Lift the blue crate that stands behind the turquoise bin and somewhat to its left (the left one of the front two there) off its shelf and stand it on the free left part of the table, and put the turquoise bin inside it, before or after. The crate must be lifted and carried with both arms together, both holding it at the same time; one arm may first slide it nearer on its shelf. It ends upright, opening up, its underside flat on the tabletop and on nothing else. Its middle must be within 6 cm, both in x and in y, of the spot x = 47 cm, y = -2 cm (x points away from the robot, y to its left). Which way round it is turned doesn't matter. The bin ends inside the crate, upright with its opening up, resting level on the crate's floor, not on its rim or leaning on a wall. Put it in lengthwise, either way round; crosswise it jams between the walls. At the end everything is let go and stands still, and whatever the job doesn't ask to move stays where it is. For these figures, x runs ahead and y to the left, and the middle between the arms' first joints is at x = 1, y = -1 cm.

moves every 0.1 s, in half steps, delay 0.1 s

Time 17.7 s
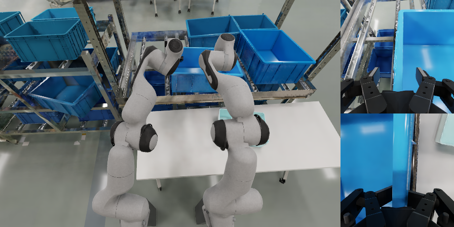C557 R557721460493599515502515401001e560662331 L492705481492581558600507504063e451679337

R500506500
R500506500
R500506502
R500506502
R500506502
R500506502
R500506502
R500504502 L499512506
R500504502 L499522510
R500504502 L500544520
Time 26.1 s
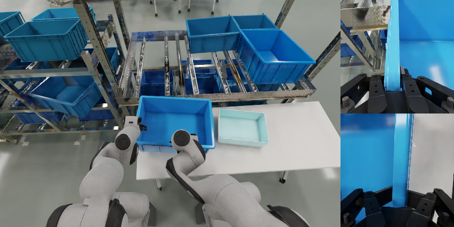C557 R503752355500595530498530405001e561651241 L441748388503574567600502493007e433649254

R481528506 L482538498510496501493
R481520506 L482532498510496501493
R481514506 L482524498510496499493
R481508508 L482518498510496499493
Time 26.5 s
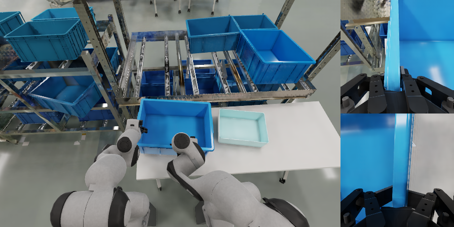C557 R503759354499595530497530405001e559649245 L441755388503574567600502493007e434647262

R481504508 L482514498510496499493
R479508506 L482516498508496501493
R479510504 L482518496508496501493
R479510504 L482518496506496501493
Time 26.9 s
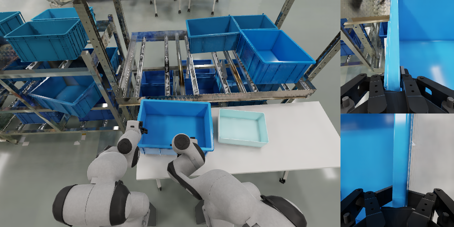C557 R503761355499595531497530405001e558649247 L441757389504573568600501493007e435647266

R480508502 L483516494506496501493
R480504500 L483512494504496500493
R480502500 L483508494504496500493
R480502500 L483506494504496502493
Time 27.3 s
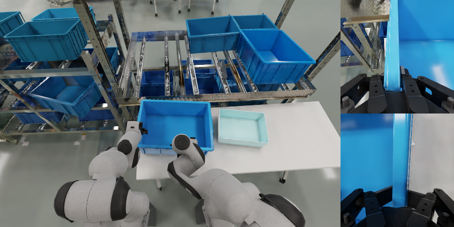C557 R503762355499595531497531405001e557648248 L441759389504573569600501493008e435646269

R480502500 L483506494504496502493
R480502500 L483506494504496502493
R480502500 L483506494
R480502500 L483506494
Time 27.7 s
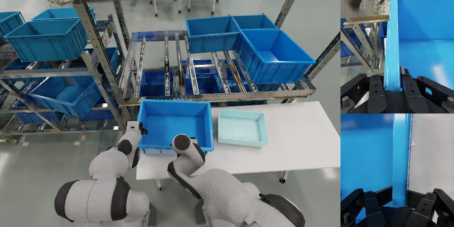C557 R503762355499595531497531405001e557648248 L441759389504573569600502493008e435646269

R480502498 L483506494
R480508498 L483506494
R480512498 L483506494
R480518498 L483506494
R480522498 L483506494
R480522498500498502540 L483508492504496500540
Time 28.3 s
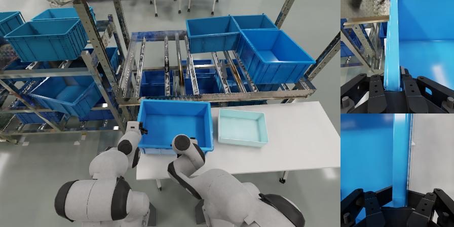C557 R503762355498595532497532405001e557648248 L441759389504572569600502493008e435646269

R482520498500498502540 L483508492502496500540
R482520498498500502540 L485506492502496500540
R484514500500502502536 L489506491502496500531
R485510505502502504524 L493510487500498500519
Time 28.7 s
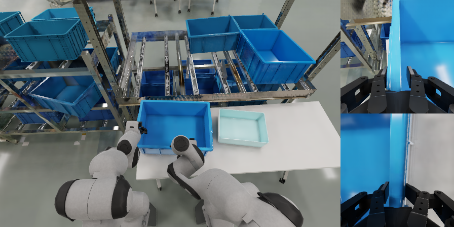C557 R502763354499595531499531405034e556648249 L439758390503571570600502494038e435646270

R487506507502502504511 L494516481500498500507
R487504509 L494518479
R487504509 L494520479
R487504509 L492522477
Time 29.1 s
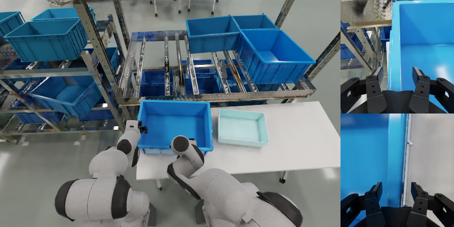C557 R502764354499595531499531405051e556648249 L439757391503571571600502494051e435646270

R487504509 L492522477
R487504509 L492522477
R489504507 L492522477
R491504505 L492522477
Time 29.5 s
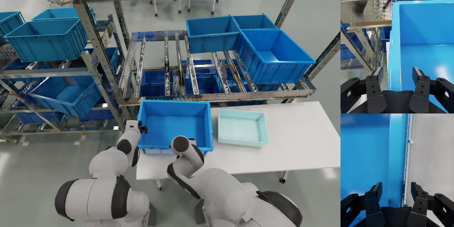C557 R501764354498595531499531405051e556648249 L439757391503571571600502494051e435646270

R496502504 L492522477
R496476502 L494496475
R496450500 L494468477
R499404494 L494416479
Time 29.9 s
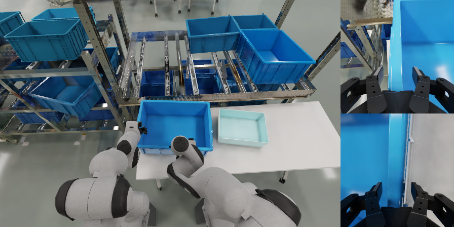C557 R500764355497595531499531405051e556648250 L439758390503571570600502494051e435647269

R505362486 L494370477496500500500
R529362489502496500500 L485356474490502501500
R553380491504488500500 L475358469486506501500
R567416493502484500500 L469384467484506500500
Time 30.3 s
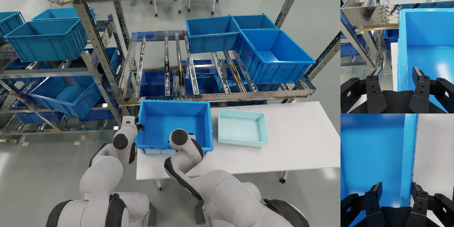C557 R501750356498596530500530404051e560650244 L435746389501575567600502496051e432649254

R582450500500480500500 L465410468480506500500
R592472505498478498500 L463428472478506500500
R602486506498476498500 L460434478476508500500
R584492503500480496500 L470446483480506500500
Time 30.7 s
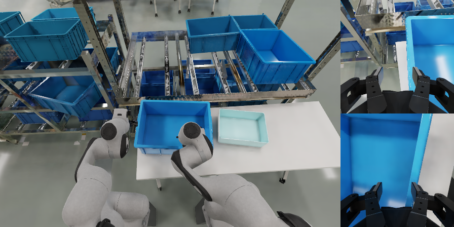C557 R511743358495596528510529405051e566654237 L428732386503581559600502493051e428654239

R588490503500480496500 L470446483480506500500
R592486503501478494500 L470446481478506500500
R604482509501474494500 L464440478476506500500
R588482505501480494500 L470448483482504498500
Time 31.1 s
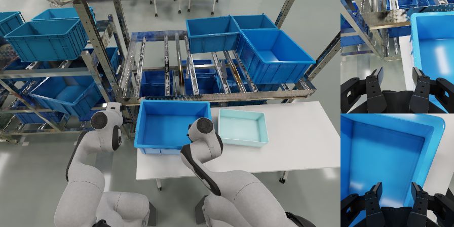C557 R522743361492596526521527406051e569654237 L422726385503587550600501491051e427655238

R590484505501480494500 L479458488488504499500
R592484505501478494500 L489474489490502499500
R600482508501474494500 L495482489490502499500
R584482505501480494500 L497488490492502499500
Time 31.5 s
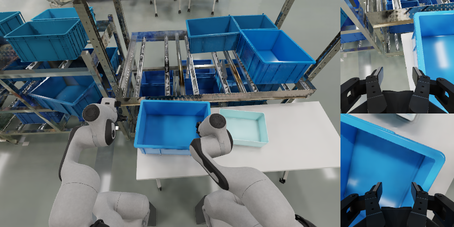C557 R534743364491597524533526409051e571654237 L418720384504589545599501489051e426655238

R586480507499480494500 L499490494494502499500
R588478509499478494500 L499492494
R597478514499474494500 L501494494
R581480510498480496500 L501494494
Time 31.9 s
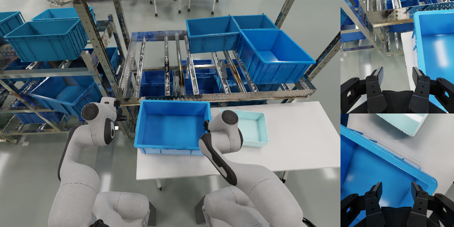C557 R546742367490597523543525414051e572654238 L418719384504590544599501489051e426655238

R585484513497480494500 L501494494
R587488517495478493500 L501494494
R596490522493474491500 L500494496
R583492519493480493500 L498496498
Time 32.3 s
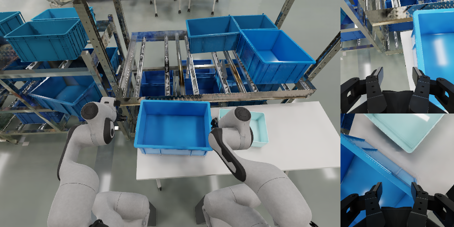C557 R557740369488597522553525419051e574654239 L418719383505590543599500488051e425655238

R586496521493480493500
R590498521493478491500
R600500522493474491500
R585498519493480493500
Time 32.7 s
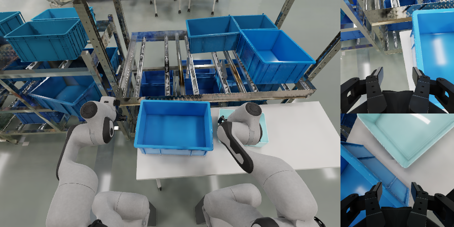C557 R569740372487597520563523426051e575652244 L419719383506590542599499488051e425655238

R585502519493480493500
R587506519493478493500
R594512522493476493500
R577510518493480493500
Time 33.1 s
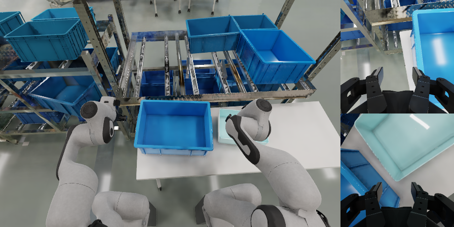C557 R581741375487598517571521433051e576649250 L418719383506591542599499488051e425655238

R578510520493480493500
R578510524493478493500
R588512525493474493500
R574508522492480495500
